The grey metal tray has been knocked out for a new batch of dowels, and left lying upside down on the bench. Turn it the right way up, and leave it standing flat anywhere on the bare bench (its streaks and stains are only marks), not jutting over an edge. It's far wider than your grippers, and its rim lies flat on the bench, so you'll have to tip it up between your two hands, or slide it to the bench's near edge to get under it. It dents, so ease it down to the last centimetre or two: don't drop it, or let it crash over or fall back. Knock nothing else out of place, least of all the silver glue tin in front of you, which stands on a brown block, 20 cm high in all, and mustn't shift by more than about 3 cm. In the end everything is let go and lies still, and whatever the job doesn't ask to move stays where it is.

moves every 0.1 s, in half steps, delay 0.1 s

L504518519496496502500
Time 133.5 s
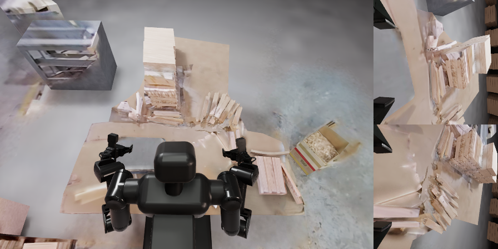C558 R576788392478560577596501527108e567779277 L411784394521557580596501473108e423781282

L507534539492494501500
L514544552488494499493
L514546556488492501493
L514538550490494501494
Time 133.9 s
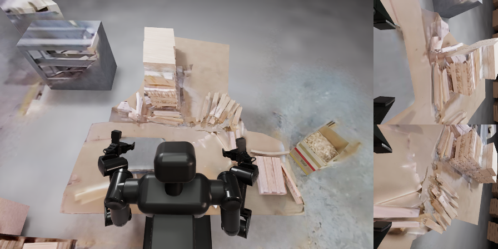C558 R576788392478560577596501527108e567779277 L412791402517562577598500479105e422783289

L514538550490496501494e489502555
L512542554488494501500e493502562
L512542550488494501500
L512540552490492501494
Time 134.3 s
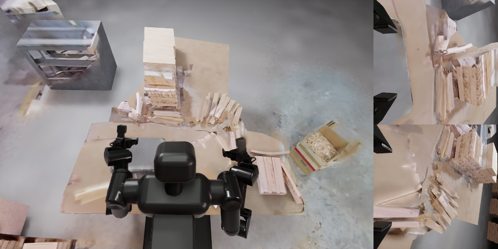C558 R576788392478560577596501527108e567779277 L414800412513568572599499483098e421784301

L512544554488492501495
L514540550488494501500
L512540552490494501495
L514544554488492501495
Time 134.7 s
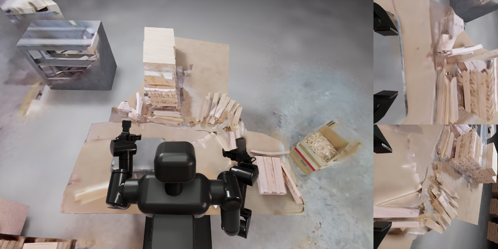C558 R576788392478560577596501527108e567779277 L416809422508574567599499489092e425783313

L512542550488492501500
L512538550490494501494
L511536546492494501495e508486549
L511530540492494501500e503486543
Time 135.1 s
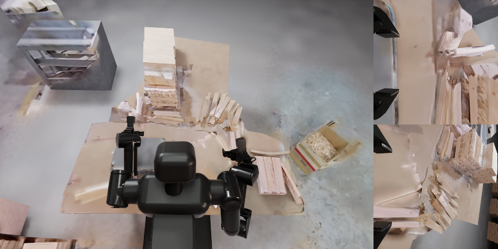C558 R576788392478560577596501527108e567779277 L418818432504579561600499495086e429781324

L504522531494496501500
L504512521
L506512515496498500500
L504512517
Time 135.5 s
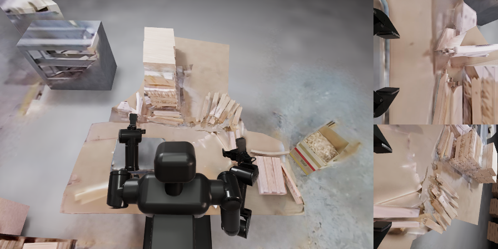C558 R576788392478560577596501527108e567779277 L419822437502582558600500497084e430779330

L504510517496498500500
L503510512
L503508510e489494511
L501508508498498500500e485494508
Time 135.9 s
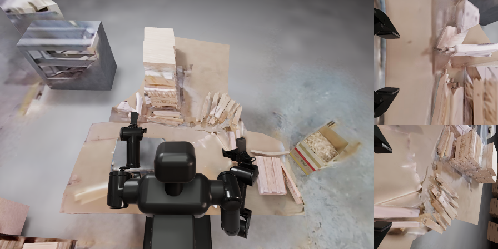C558 R576788392478560577596501527108e567779277 L420824440501583556600499498084e431778334

L495506507
L501504508498498502500
L501506508
L503504506
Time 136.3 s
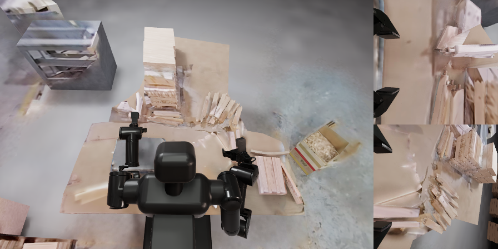C558 R576788392478560577596501527108e567779277 L420826441500584555600500500084e429777335

Le486496502
Le486498502
L494498499
hold
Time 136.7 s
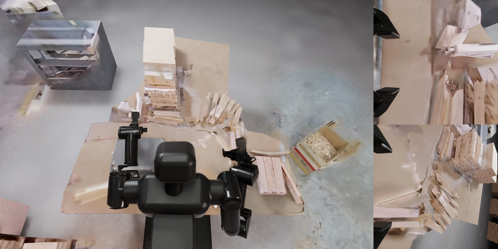C558 R576788392478560577596501527108e567779277 L420826442500584555600500500084e428776336

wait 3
L512524503490500499500
L525548509482498500500
L529564507478500499500
L526568503478500499500
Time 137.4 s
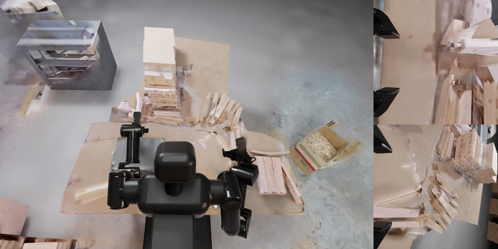C558 R576788392478560577596501527108e567779277 L423833442499588547600500501084e430774340

L514558488480500500500
L513542477484500498500e486488514
L501522460492500499500e477514477
L485508442
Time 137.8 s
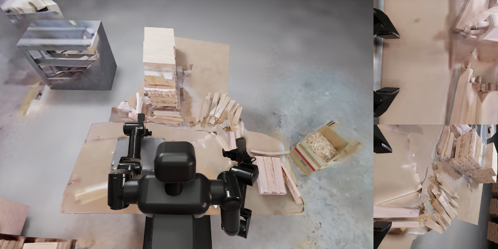C558 R576788392478560577596501527108e567779277 L426843439500593536600499501084e430771345

L488504432
L485506424
L481510419
L481512419
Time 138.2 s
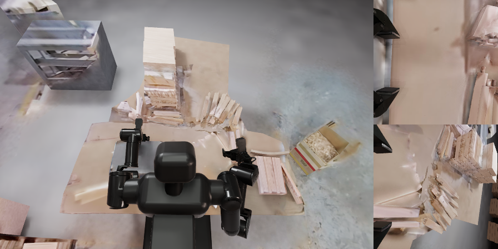C558 R576788392478560577596501527108e567779277 L423842427500593537600500500084e427777333

L481512419e470522428
L482510417e468518428
L476510417
L479510419
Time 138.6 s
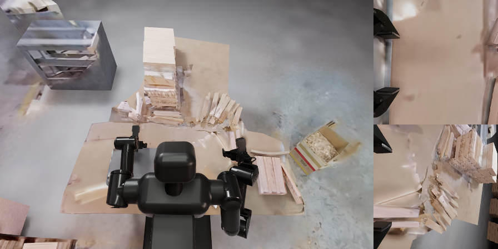C558 R576788392478560577596501527108e567779277 L420842413500593537600500500084e422781320

L481510419
L479510419
L480510417
L482508417
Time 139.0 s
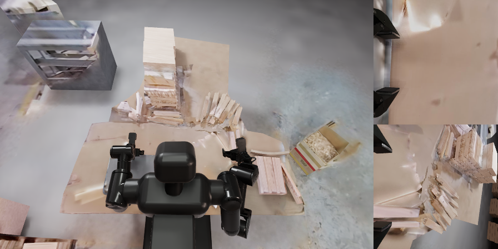C558 R576788392478560577596501527108e567779277 L417842399500593537600500500084e420783306

L482508417
L481508419496502500500e475488423
L479508419e471482422
L475508419
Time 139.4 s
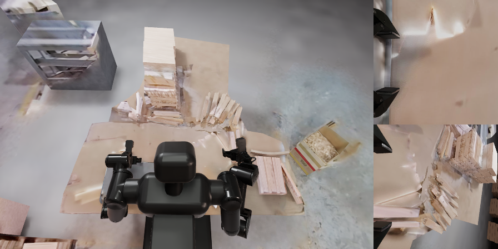C558 R576788392478560577596501527108e567779277 L414842385501593537600499499084e416782292

L477508419
L481508421
L486508446
L489506454
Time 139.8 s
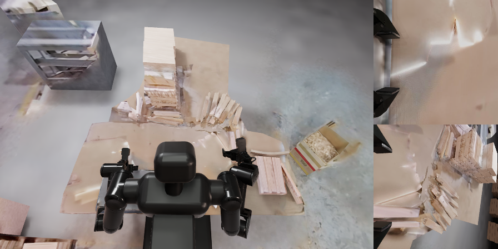C558 R576788392478560577596501527108e567779277 L410843372501593537600500499084e413778278

L491504457
L490506452e479472455
L491506461e476474465
L488506466
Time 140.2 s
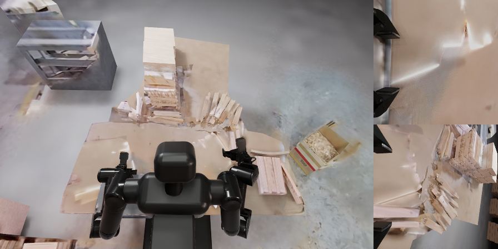C558 R576788392478560577596501527108e567779277 L409843365501593537600499499084e411774271

L491504473
L495504477
L494504479
L494504481e484484484
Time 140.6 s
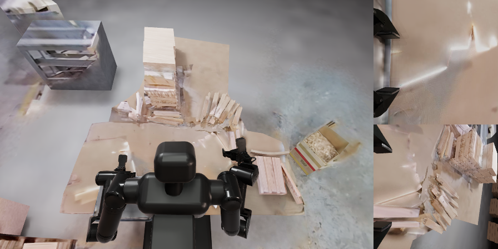C558 R576788392478560577596501527108e567779277 L407843361501593536600500499084e410771267

L496504481e482482486
L494506481
L494506481
L496506483
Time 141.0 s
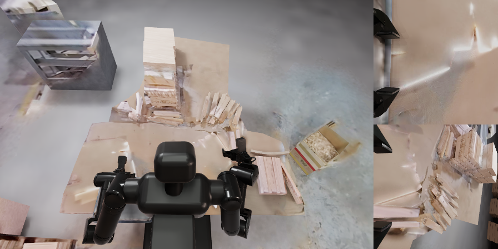C558 R576788392478560577596501527108e567779277 L407843359501593537600500499084e407769265

L497504490
L497504492
L497504492
L497504492
L499504492
L499504494
L499504494
L499504494
L499504494
L499504494
L499504494
L499504494
L498504496
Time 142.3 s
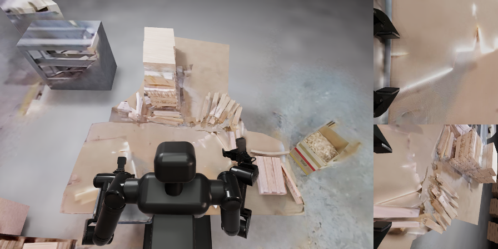C558 R576788392478560577596501527108e567779277 L407843358501593536600500499084e407768264

L498502498
L500502498
hold
L499474506502498498500
L500446514502496496500
L500424520509492491500
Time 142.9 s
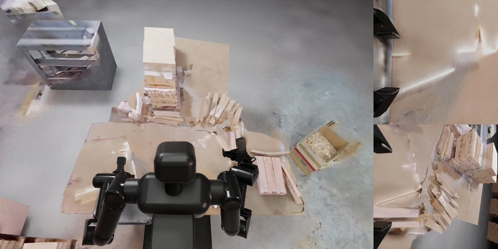C558 R576788392478560577596501527108e567779277 L407841356501594534600499500084e408769264

L500414520514488488500
L500434486516482484500
L500452466518478480500e526452420
L497470437515476478500e522424398
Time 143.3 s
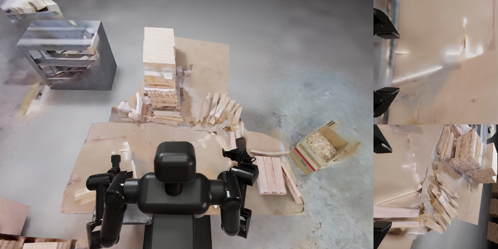C558 R576788392478560577596501527108e567779277 L408827356509590543599486509084e414768259

L488478428514476480500
L498488451508486487500
L499488454508486487500
L504476450517480478500e532414435
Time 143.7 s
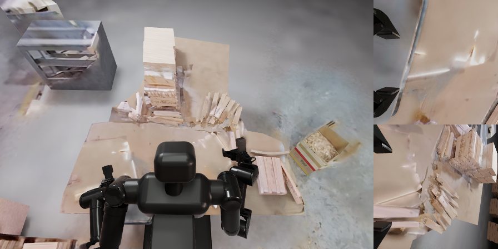C558 R576788392478560577596501527108e567779277 L408824344514585551594472521084e420754243

L499488454510484485500e506422448
L496492447506486487500
L504480446513482479500
L497490455508486487500
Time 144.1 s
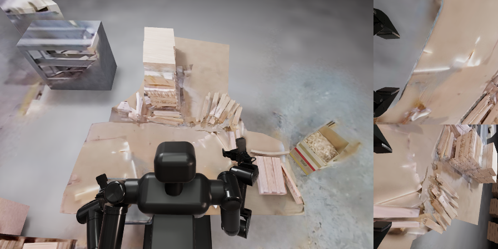C558 R576788392478560577596501527108e567779277 L409820335519577561586457528084e425740233

L497488455510484487500e505430474
L502478450516480480500e493404473
L502494448504488484500
L502496450506486485500
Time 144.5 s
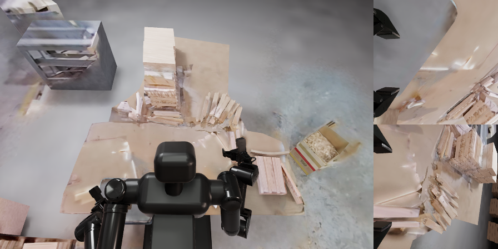C558 R576788392478560577596501527108e567779277 L409817324520570568576445534084e429726228

L502486448514480480500
L499496425513476475500e501440492
L501500428515476474500e495454495
L501504426513476473500
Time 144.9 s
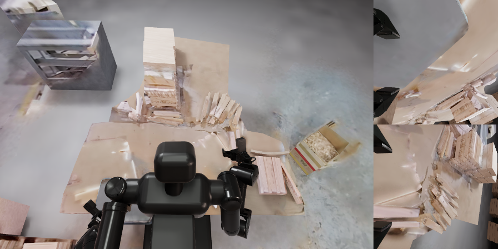C558 R576788392478560577596501527108e567779277 L409815313520559578561430537084e430716226

L501502428513476475500
L496502431515476478500e498488500
L496502429515476476500e488494501
L498508429513478475500
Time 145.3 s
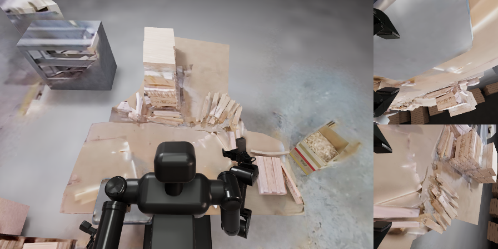C558 R576788392478560577596501527108e567779277 L409815298516547587540416538084e431713226

L498512433515478476500
L498532447515478478500
L497552455513480479500e467554510
L498536480510488487500e457534509
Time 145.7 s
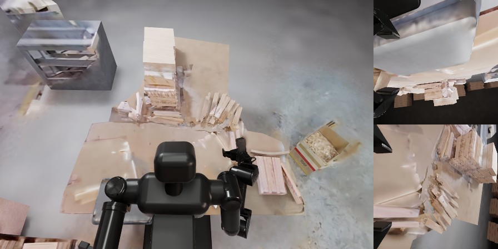C558 R576788392478560577596501527108e567779277 L408819284509535593519408533084e430717226

L504540486505494491500
L503542488507492491500
L501544492507490491500
L498536496507492493500e468542516
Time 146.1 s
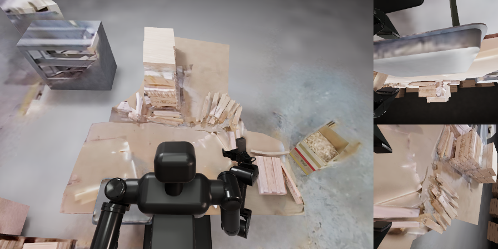C558 R576788392478560577596501527108e567779277 L409827279506531595509405530084e424726228

L498522500504496496500e460522513
L506520499502500496500
L504518498
L500518502504496496500
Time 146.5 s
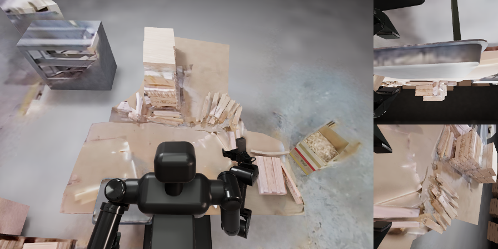C558 R576788392478560577596501527108e567779277 L409832278504529596504404529084e420731231

L498514502504496496500e478520512
L498512504e474516513
L504512502
L502510502504498498500
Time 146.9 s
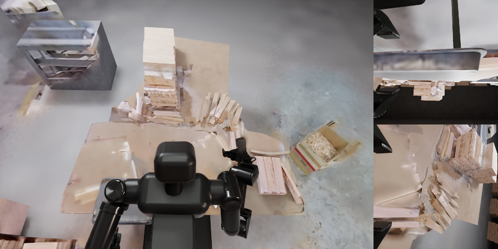C558 R576788392478560577596501527108e567779277 L408835277502528596502404528084e417735232

L500510504
L500510504502498498500
L499504506e487508507
L499500506e485504506
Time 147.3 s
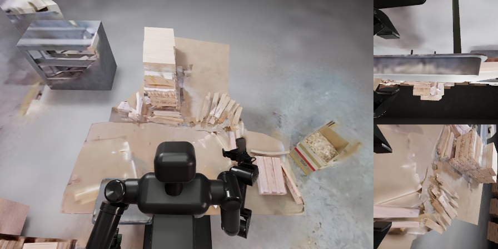C558 R576788392478560577596501527108e567779277 L408837276501527596500404527084e417737233

L503500506
L501500506
L497500508
L497500508
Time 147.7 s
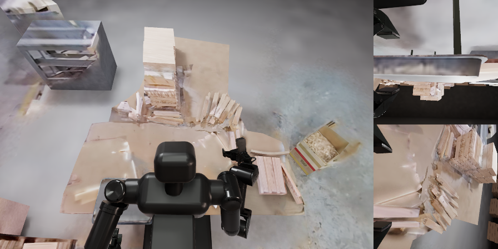C558 R576788392478560577596501527108e567779277 L408837276502527596500404527084e416737234

L499498508
L499498508
L499498506
L499500506
L499500506
L500500504
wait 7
L501502512510498499500
L504506521520498500500
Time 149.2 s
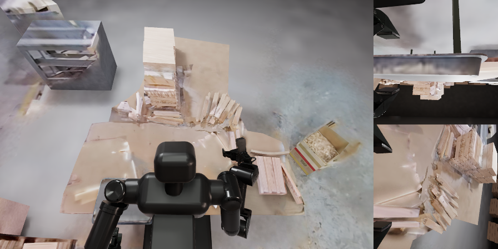C558 R576788392478560577596501527108e567779277 L408837277501525597500403525084e416739235

L504512531524500501500
L506514535524500499500
L504512537514500498491
L504510533504500498491
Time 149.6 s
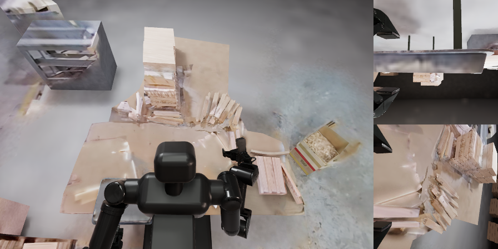C558 R576788392478560577596501527108e567779277 L409838283501509600500400509083e417748239

L501504526502500500493
L500502520
L498502516500500500494e485500506
L498502514500500500494e483498506
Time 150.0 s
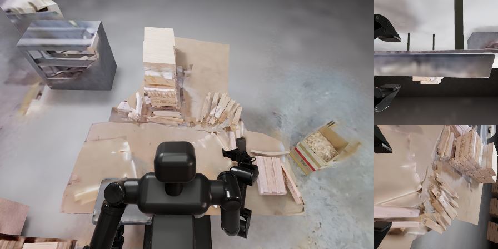C558 R576788392478560577596501527108e567779277 L409839288500507600500400507075e417750240

L505502513
L505500511
L501500510
L499500508
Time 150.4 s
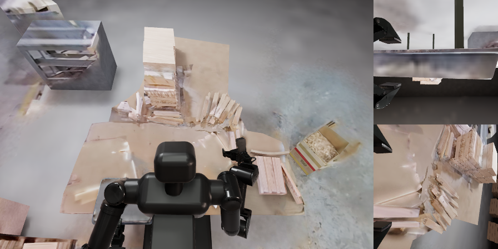C558 R576788392478560577596501527108e567779277 L409839291501507600500400507070e415750241

L499502508
L498500504500500500460
L498500502500500500460
L498500502500500500460
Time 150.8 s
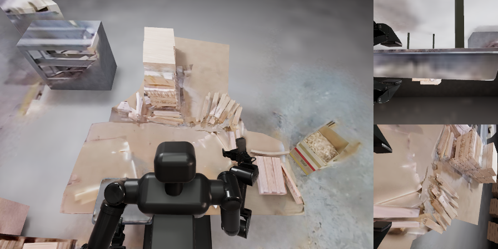C558 R576788392478560577596501527108e567779277 L409839292501506600500400506052e415750241

L498504500498500500460
L498504500498500500460
L500504500498500500460
L500504500
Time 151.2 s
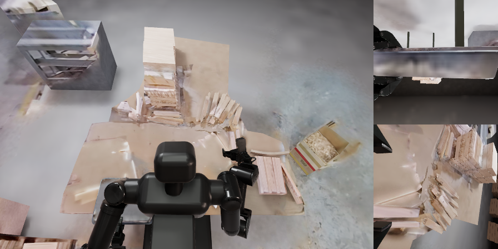C558 R576788392478560577596501527108e567779277 L409839292501506600500400506044e415748240

L498504500
L498504500
L500504500
L500504500
L498504500
L498504500
L500504500
L500504500
L498504500
L498504500
L500504500
L500504500
L500480504496500502490
L499454508492500501490
L497428508492500501490
L497416508492500499490
L498410516490500499460
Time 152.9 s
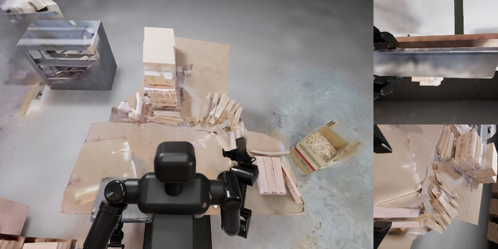C558 R576788392478560577596501527108e567779277 L409830294500512599500401512042e413737235

L499404524490500501460
L500398534490500501460
L499396540490500501490
L500398548490502501490
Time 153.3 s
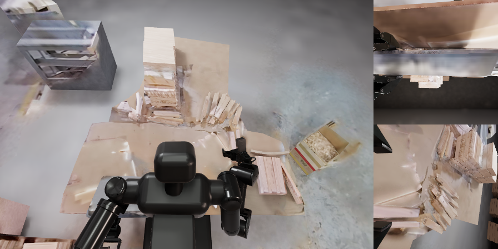C558 R576788392478560577596501527108e567779277 L409811300500521598500402521040e410715231

L500404554490502501490
L499412562490500501463
L498420566490500499464
L494430570494500499465
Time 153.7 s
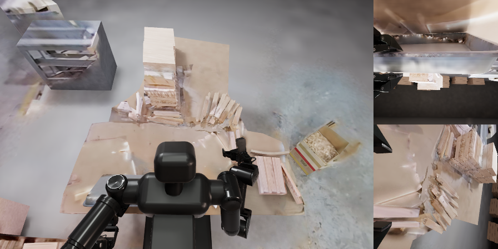C558 R576788392478560577596501527108e567779277 L409794312500529596500404529035e407696233

L490440569494502501467
L490450567496502502468
L490458565496502502470
L493474543498500502472
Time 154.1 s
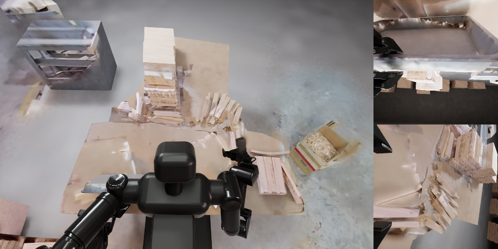C558 R576788392478560577596501527108e567779277 L407783326500533594500406533028e405686237

L493478543498500502475
L491478555496500500477
L490476565496500502478
L490476567498500502480
